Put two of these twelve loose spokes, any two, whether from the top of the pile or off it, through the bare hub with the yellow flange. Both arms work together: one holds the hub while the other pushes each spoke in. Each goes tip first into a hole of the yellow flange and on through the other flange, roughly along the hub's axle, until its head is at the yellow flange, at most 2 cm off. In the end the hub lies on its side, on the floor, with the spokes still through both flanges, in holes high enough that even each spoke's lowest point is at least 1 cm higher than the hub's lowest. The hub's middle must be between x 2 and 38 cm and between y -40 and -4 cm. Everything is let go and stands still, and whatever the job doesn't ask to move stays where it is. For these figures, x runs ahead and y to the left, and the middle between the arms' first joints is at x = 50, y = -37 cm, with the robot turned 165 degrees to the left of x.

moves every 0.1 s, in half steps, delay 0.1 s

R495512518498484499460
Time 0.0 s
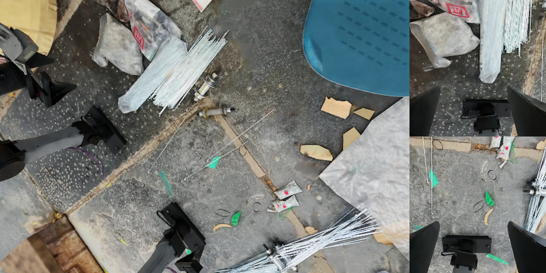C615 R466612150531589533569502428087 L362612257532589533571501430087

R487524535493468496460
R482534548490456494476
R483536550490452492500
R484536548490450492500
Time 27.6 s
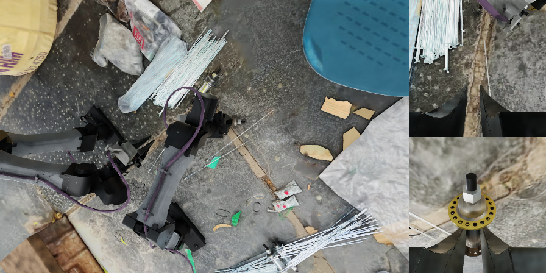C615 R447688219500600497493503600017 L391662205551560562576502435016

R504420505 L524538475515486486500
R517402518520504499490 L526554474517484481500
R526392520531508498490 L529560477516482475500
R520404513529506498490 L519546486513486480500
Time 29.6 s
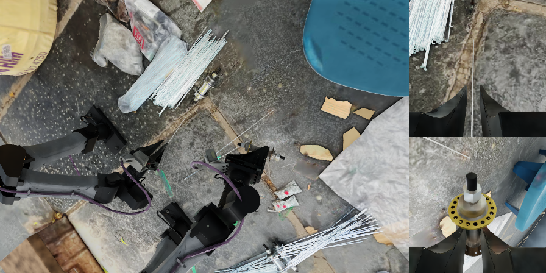C615 R481661207513572569519430569017 L396673200550547573582500443016

R498416507530492490490
R498414509530492488490
R504412505532492487490
R505412505530494488490
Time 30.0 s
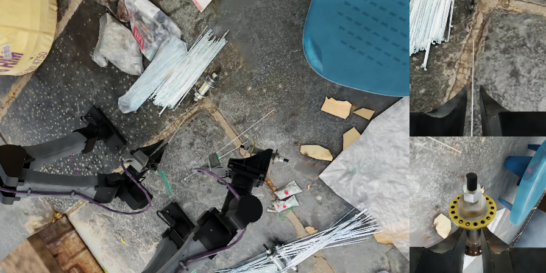C615 R483659206514566574517425563017 L396673200550547573582500443016

R502412506528494488490
R500412506527492486490
R500412506529492486490
R498416507526492489490
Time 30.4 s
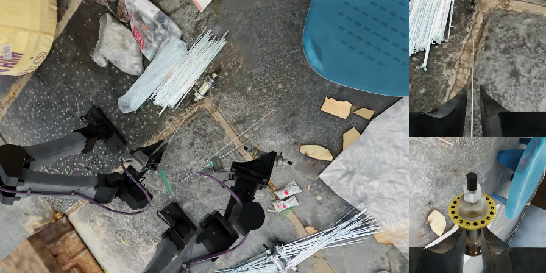C615 R486657205516560578516420558017 L396673200550547573582500443016

R491420507522492490490
R488420510520492490490
R488422510518492491490
R489420511518494489490
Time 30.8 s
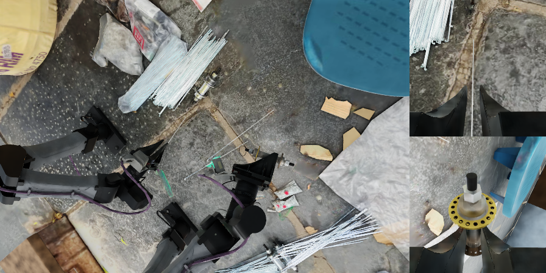C615 R487657205516559579516419557017 L396673200550547573582500443016

R491418511518494489490
R492428508516494491490
R494450508513496494490
R498474507507498496490
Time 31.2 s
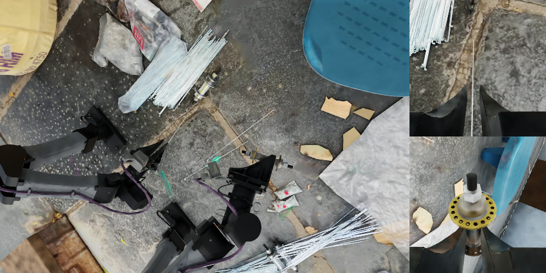C615 R486649206516553583512415552017 L396673200550547573582500443016

R501492502
hold
hold
L498522501500500500508
L496540501500500500508
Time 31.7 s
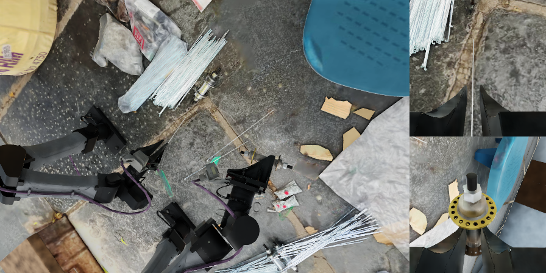C615 R486647206516551584511414550017 L396674199550547573582500443017

L493548504501502502505
L493540504
L495524504
L497522503
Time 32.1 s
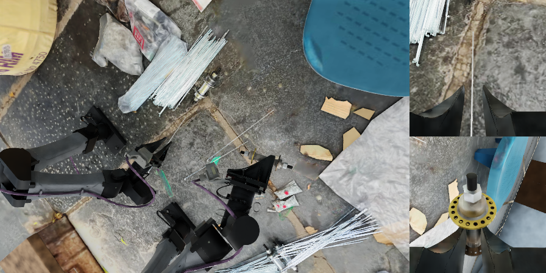C615 R486647206516551584511414550017 L395681200551547572582499443023

L498520501
L498520501
L498518501
L498518501
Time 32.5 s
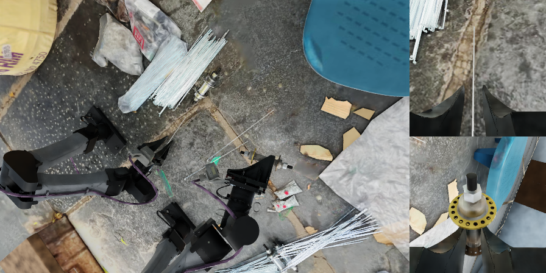C615 R486647206516551585510414550017 L395684200551547572582499443023

L498518501
L498516501
L498508501
L498508501
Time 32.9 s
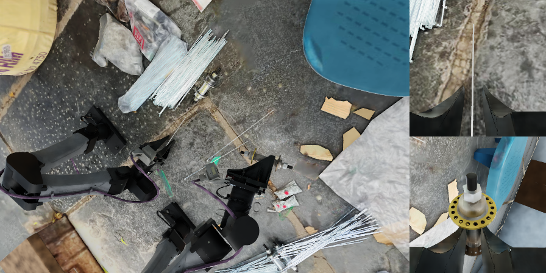C615 R486647206516551585510414550017 L395686200551546572582499443023

L496510501
L496508501
L496508501
L496508499
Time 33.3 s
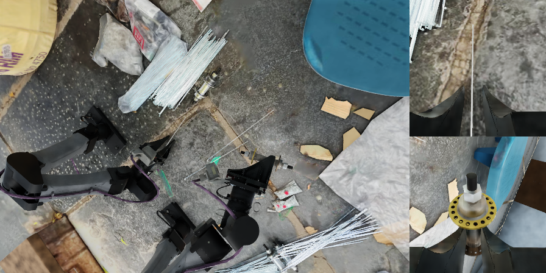C615 R486647206517551584510414550017 L395686200551546573582499443023

L496508499
L496508501
L496508499
L496508499
L496508499
L496508501
L496508499
L496506499499500502477
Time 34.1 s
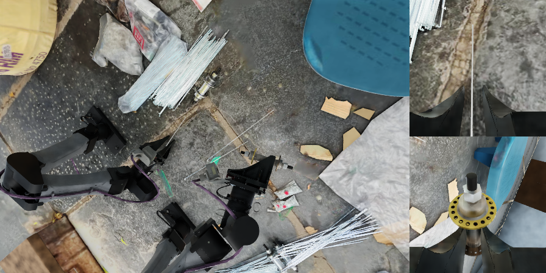C615 R486647206517551584510414550017 L395686200551546573582499442023

L496502499499500502477
L498502499497500503490
hold
R477500506 L499472498
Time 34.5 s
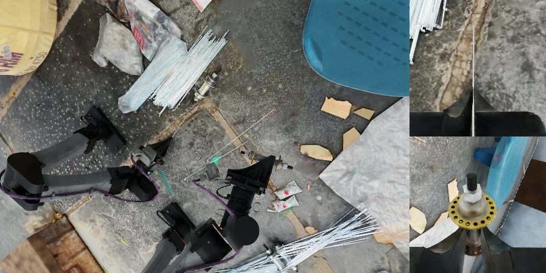C615 R486647206517551584510414550017 L395686200551545573582500442002

R454500513 L502442499496502501500
R440502515499498502490 L508416498493504496499
R453506511 L534398497486512485499
R480510501 L551388503484518480499
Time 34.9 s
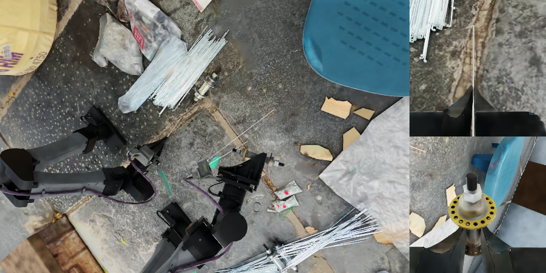C615 R479646208516550585508413549017 L392682201550550571580504440002

R497512497 L553400512483530484499
R499512496 L543420519487538489499
R498512499 L535438521489546497499
R498512499 L534444518489552499499
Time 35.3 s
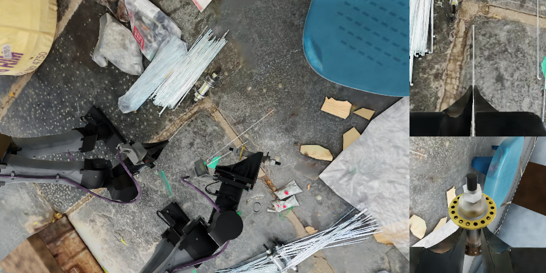C615 R478646208516550585509414550017 L401669202564552557572485433002

R498510499 L539442512486554495499
R498506501 L541440507483556492499
R498506501 L542438503482558488499
R498504501 L547430497479558485499
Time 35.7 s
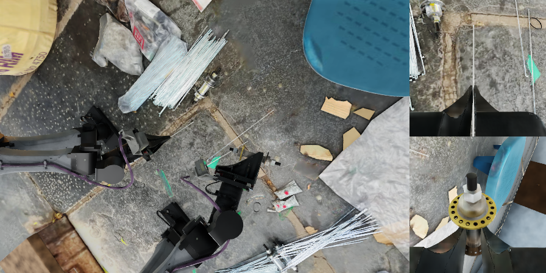C615 R478646208517551584510414550017 L406665208574557537557478421002

R498504501 L554416493478558479499
R498504501 L562402493479558475499
R498504501 L562404493479558475499
L557410495477558477499
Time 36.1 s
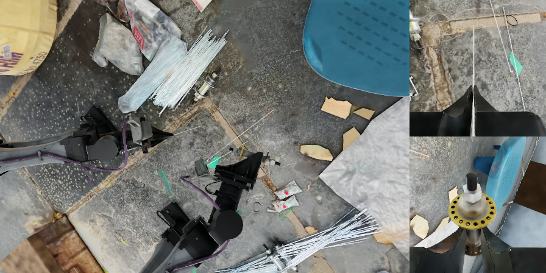C615 R478647208516551584510414550017 L412660210581557511536465414002

L553410496477558475499
L549408497477558475499
L549408497479556475499
L549408497480554474499
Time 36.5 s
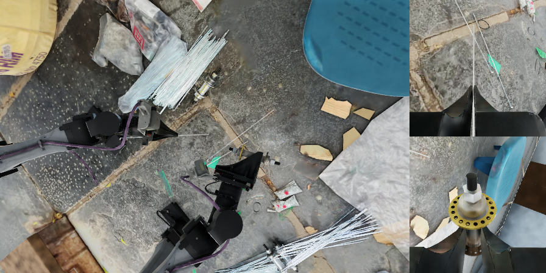C615 R478647208516551584510414550017 L420653213583553482513450414002

L558414490485546475499
L563422487489538476499
L553434488495528481499
L545444490498516484499
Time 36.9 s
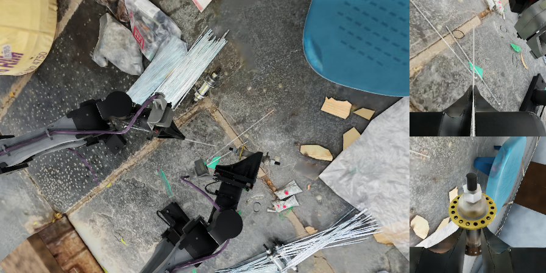C615 R478647208516551584510414550017 L429647212580544460493440420002

L543450490501508487499
L544452494503504487499
L542454495503502489499
L538454496503502489499
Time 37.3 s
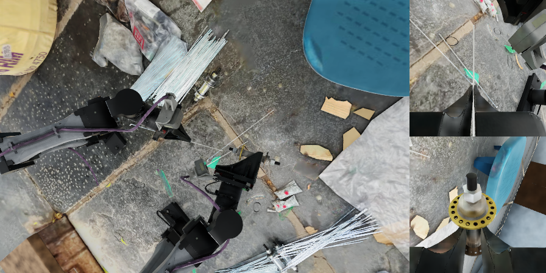C615 R478647208516551584510414550017 L433647211578542455488439422002

L535454499505500488499
L535454499505500488499
L533454499505498488499
L535456501503498489499
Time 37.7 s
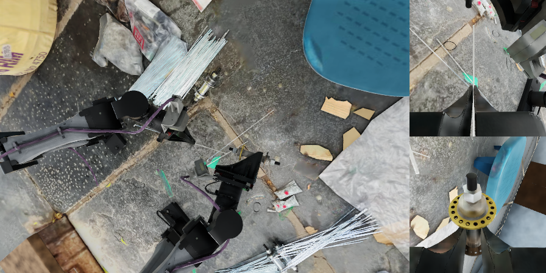C615 R478647208516551584510414550017 L437646210578542453487438422002

L530456502505498488499
L526456505505496488499
L522456504505496488499
L520454505505496488499
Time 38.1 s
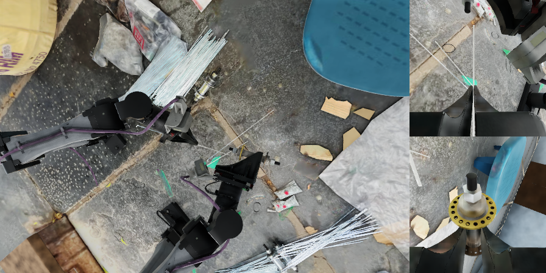C615 R478647208516551584510414550017 L438646209578542453486438423002

L518456505506496490499
L518456505506496490499
L514464505506498490499
L507476504503498495499
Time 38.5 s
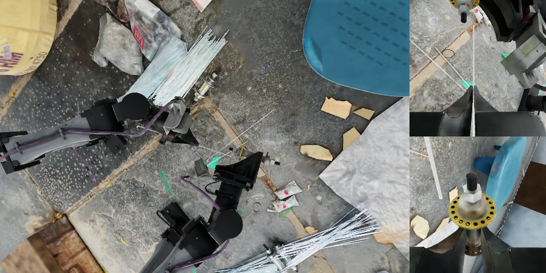C615 R478647208516551584510414550017 L440643210579540454485439422002

L503484503
L502486501
L498492501
L498494499
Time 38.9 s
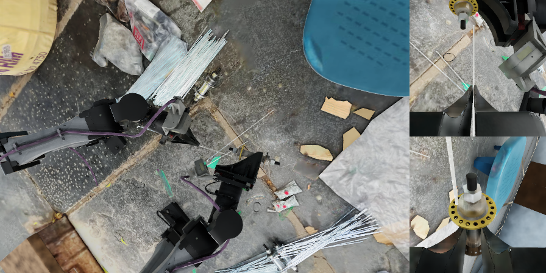C615 R478647208516551584510414550017 L441642210580539455485440421002

L498494499
L498494499
L498494499
L498494499
L498494499
L499496498
hold
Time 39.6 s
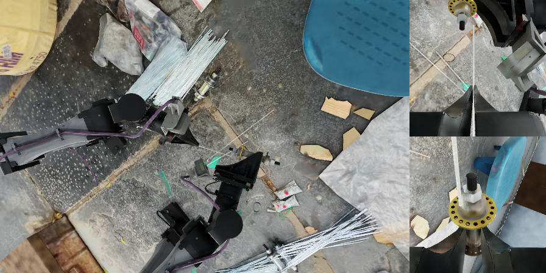C615 R478647208516551584510414550017 L441641210580539455485440421002

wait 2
R496502499
R489502499501502502490
R484502500
R484496500
R489488499504502501490
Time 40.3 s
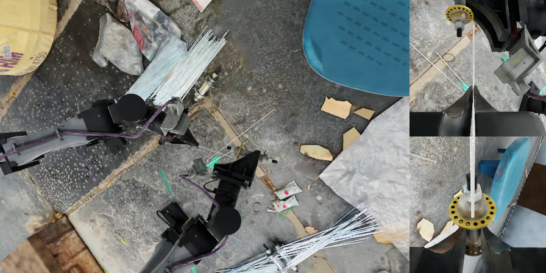C615 R476650208515553584512415552017 L441641210580539455485440421002

R497482497
R501476498505504496490
R502474499505502496490
R502474499505502496490
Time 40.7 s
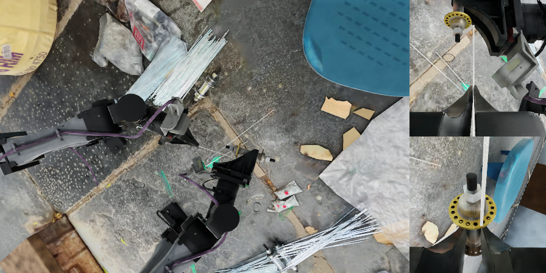C615 R475651208515554583514416552017 L441641210580539455485440421002

R502472499505502496490
R502474499505502496490
R502478499505500496490
R500488500
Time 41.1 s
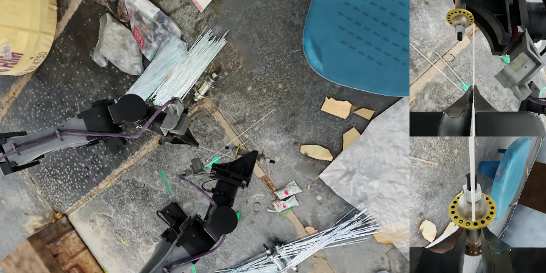C615 R475649208516552584513415550017 L441641210580539455485440421002

hold
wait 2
R494500502
R488500503
R482500503
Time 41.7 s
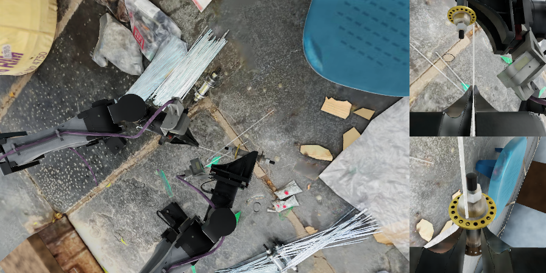C615 R475647208516551585512414549017 L441641210580539455485440421002

R480502501
R482502501
R490504501
R492504500
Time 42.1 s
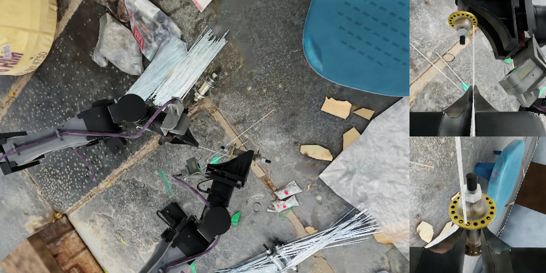C615 R472647208516551585512414549017 L441641210580539455485440421002

R492504502
R492504502
R492504502
R492504502
R492504502
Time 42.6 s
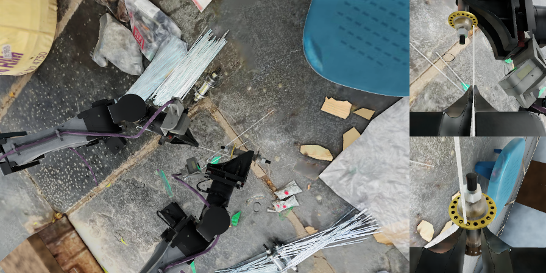C615 R472647208517551584512414549017 L441641210580539455485440421002

R492504502
R492504502
R492504502
R492502502
R495502504
R495502504
R495502504
R495500504
R495502504
R495500504
R495500504
R495500504
R495500504
R495500504
R496500501
R501500498500500500490
R507500494
R533502491
R555502489
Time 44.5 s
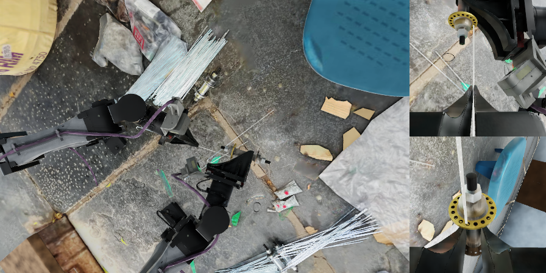C615 R472647208517551584513414549017 L441641210580539455485440421002

R569502487
R580502488
R581500486498506494490
R567498486498508492490
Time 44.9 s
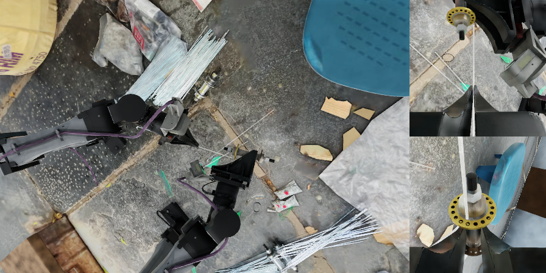C615 R475648208511550586513414549017 L441641210580539454484440421002

R553496488497510490490
R539498489498510492490
R534498488496512493490
R530498490496512493490
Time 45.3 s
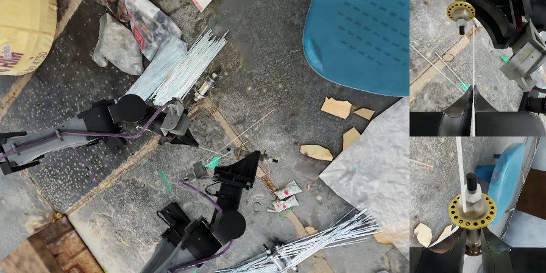C615 R476648208510550586513414549017 L441641210580539454484440421002

R526498489496512493490
R522498490496514493490
R523498485496514493490
R524498483496516493490
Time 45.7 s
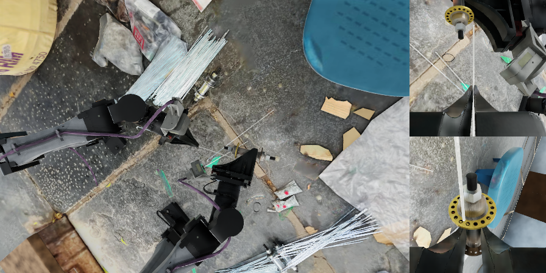C615 R474648209508550586512414549017 L441641210580539455484440421002

R532498479495518491490
R537496477497518490490
R541494476497520490490
R543494476497520490490
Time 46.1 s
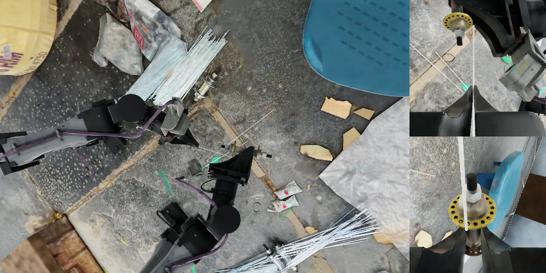C615 R472648210507551586512414550017 L441641210580539455484440421002

R543492476497520490490
R541492476497518490490
R538494479498516492490
R529498484498512494490
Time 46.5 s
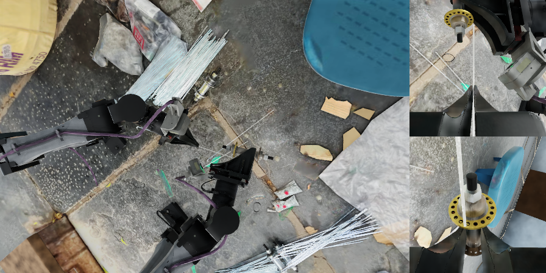C615 R474648209511551586512414549017 L441641210580539455484440421002

R523500485497510497490
R514502490498506499490
R505500496
hold
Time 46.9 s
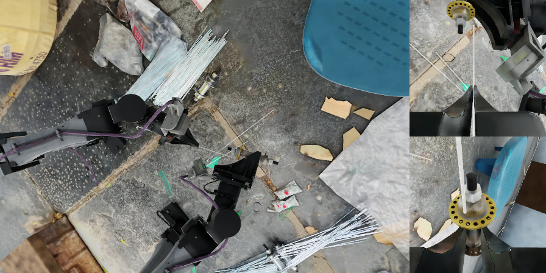C615 R477648208516551584512414550017 L441641210580539455484440421002

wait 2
R494500500
R487500499501500502490
R481500499501500504490
R484502500
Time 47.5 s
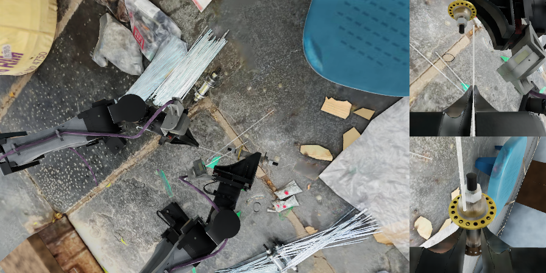C615 R477647207517551584512414549017 L441641210580539455484440421002

R488504503
R491506505
R491506505
R491506505
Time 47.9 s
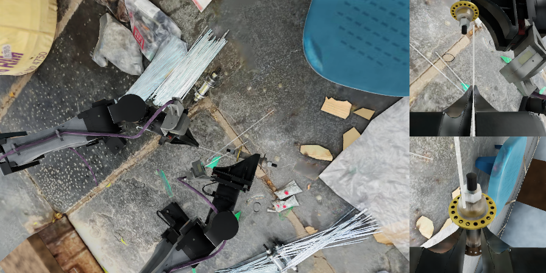C615 R476647206517551585514414549017 L441641210580539455484440421002

R491506505
R491506507
R493504506
R495502505
hold
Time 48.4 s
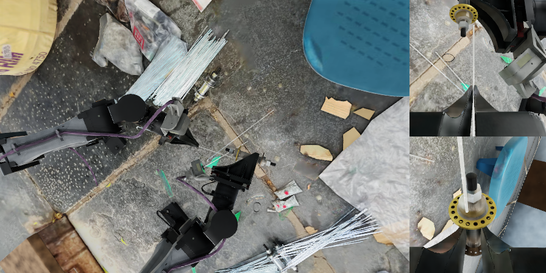C615 R476647207516551584514414549017 L441641210580539455484440421002

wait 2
R495502504
R489502505
R487502506
R492500502
hold
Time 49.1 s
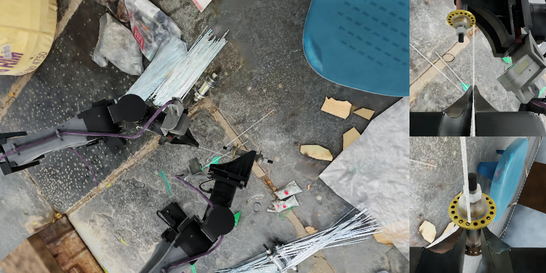C615 R473648208515552584514414550017 L441641210580539455484440421002

R501494498
R501494498
R501494498
R502494499
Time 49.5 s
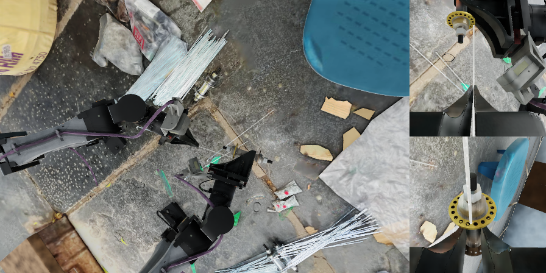C615 R473648208516552584514415550017 L441641210580539455484440421002

R500496500
hold
hold
hold
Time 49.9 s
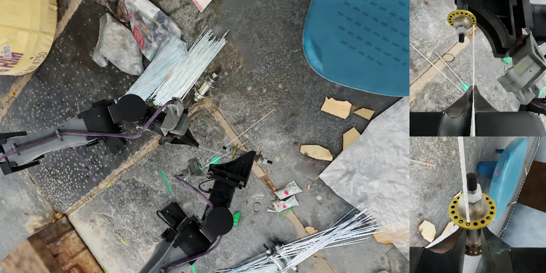C615 R473648208516551584514414549017 L441641210580539455484440421002

hold
R494500502
R488498503
R485498504
R489498505
R494500502
hold
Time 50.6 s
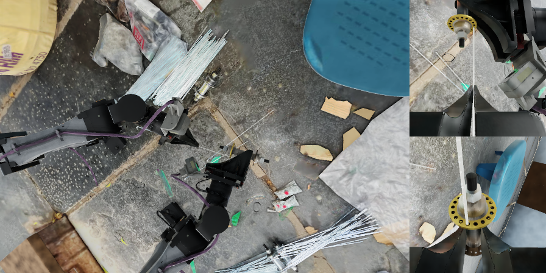C615 R472647208516551584514414549017 L441641210580539455484440421002

hold
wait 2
R492500502
R485500504
R474498505
